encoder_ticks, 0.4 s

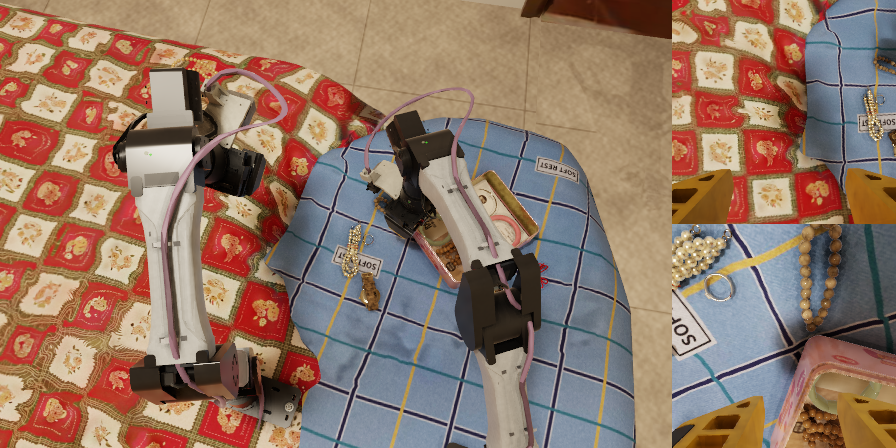R joints 36 137 124 -77 0 -34, 379 41 89, 1 0 -100, 94 -34 1, 38. L joints 24 80 103 -86 12 22, 271 311 322, 48 -2 -88, -2 -100 1, 58. Camera -68 33 1070, 37 13 -92, 32 -95 0
2454,3603,3459,1172,2050,1659,38,2318,2960,3217,1064,2184,2295,58

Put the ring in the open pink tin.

2558,3647,3475,1207,2065,1389,39,2318,2960,3217,1064,2184,2295,58
